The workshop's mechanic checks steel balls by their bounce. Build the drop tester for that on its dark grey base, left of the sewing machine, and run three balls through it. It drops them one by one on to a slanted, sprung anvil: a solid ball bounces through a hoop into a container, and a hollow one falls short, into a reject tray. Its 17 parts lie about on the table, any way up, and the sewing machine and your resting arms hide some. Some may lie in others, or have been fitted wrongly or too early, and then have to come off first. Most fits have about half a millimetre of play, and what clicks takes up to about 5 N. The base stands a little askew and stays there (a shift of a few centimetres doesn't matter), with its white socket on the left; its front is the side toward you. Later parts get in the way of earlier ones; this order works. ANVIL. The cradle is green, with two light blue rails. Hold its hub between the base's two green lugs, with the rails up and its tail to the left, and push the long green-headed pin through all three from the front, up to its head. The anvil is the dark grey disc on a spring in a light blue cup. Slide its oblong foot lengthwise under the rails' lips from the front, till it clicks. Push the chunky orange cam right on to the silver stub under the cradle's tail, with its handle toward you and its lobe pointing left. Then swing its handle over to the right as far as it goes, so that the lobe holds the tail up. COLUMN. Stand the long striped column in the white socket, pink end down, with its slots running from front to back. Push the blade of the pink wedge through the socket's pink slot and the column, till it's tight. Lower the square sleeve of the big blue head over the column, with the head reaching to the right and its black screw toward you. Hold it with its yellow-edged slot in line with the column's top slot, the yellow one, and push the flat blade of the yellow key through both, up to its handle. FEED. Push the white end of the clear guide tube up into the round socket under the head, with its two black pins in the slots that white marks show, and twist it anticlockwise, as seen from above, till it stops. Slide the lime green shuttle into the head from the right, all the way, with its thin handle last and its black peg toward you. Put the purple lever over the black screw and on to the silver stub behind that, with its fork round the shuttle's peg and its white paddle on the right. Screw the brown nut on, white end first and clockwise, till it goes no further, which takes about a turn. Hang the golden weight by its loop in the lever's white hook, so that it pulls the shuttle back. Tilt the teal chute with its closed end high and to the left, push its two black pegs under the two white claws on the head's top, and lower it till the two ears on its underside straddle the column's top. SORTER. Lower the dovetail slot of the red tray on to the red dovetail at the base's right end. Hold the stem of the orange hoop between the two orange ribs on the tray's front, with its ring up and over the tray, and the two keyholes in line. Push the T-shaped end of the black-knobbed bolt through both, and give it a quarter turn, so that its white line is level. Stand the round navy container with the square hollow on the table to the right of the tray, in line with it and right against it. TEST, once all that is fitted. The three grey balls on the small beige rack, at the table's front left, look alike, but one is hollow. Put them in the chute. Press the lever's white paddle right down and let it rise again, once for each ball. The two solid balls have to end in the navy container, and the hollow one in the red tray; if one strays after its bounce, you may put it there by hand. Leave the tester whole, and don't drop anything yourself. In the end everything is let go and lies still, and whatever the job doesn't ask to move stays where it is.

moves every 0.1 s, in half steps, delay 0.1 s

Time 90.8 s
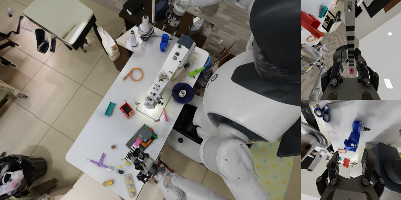C576 R530715426469593482593525472072e619630413 L474685232418515555453429448019e595643177

L497506503452500541490
L494510502452500541490
L495512504452500543490e488514496
L494514502454500542490e487518499
L496514506454502542490
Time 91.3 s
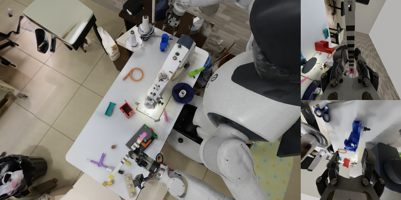C576 R530715426469593482593525472072e619630413 L474687232414507550483403485019e595645178

L495510504454502542490
L494510502455500544490
L496508500453500545490
L496508500455500544490
L496506500455500544490
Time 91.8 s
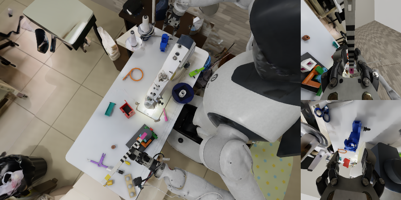C576 R530715426469593482593525472072e619630413 L474690233415495552526409533019e595655183

L496506500455500544490
L495504498456502546490
L495504498456502546490
L495508498456500546490
L496510500456502546490e480528515
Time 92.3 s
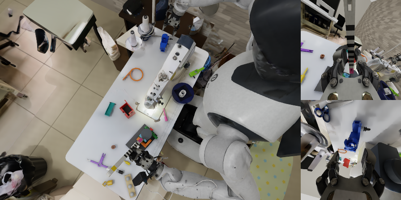C576 R530715426469593482593525472072e619630413 L474693234420486558555444562019e596666192

L497516499458504541490e471516492
L500524504460506535490
L500528504469506530490
L499528503477504524490e468506485
L499530503488502513490e474502483
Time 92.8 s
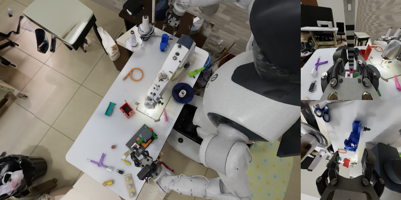C576 R530715426469593482593525472072e619630413 L474699234428482567569495572019e590671193

L500532504495504504490
L497518503
L497504503
L499498503
L499498503
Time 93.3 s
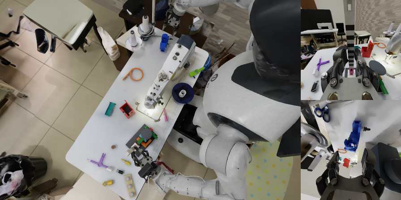C576 R530715426469593482593525472072e619630413 L474704234430483569570500571019e586672192

L499498503
L500498504
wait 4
L498504501
L498510501499498498490
L498514501
L500516500
